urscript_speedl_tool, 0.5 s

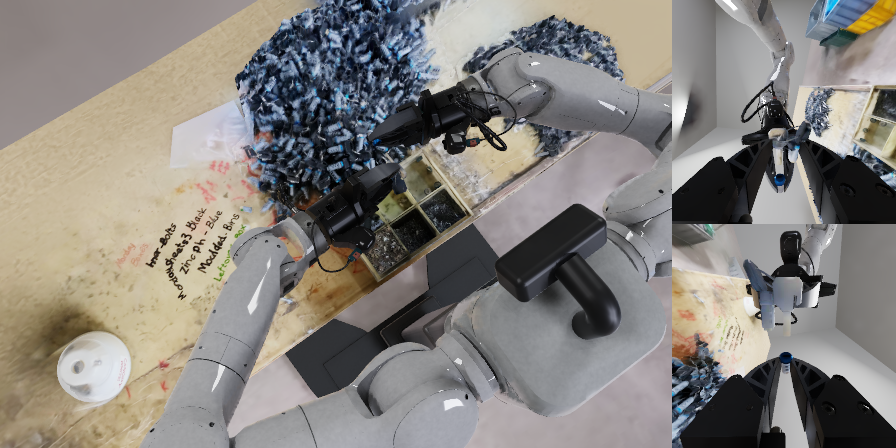R 65 878 353, -93 5 -37, -11 -98 14, 10. L 91 871 280, 79 14 60, 0 97 -22, 39. Camera 1176, -1 98 22, 100 1 0

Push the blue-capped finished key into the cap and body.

speedl(in_tool([0.002, 0.000, -0.001, 0.00, 0.00, 0.00]), a=5) # right
rq_move(255) # right
speedl(in_tool([-0.012, -0.001, 0.001, 0.00, 0.00, 0.00]), a=5) # left
rq_move(255) # left
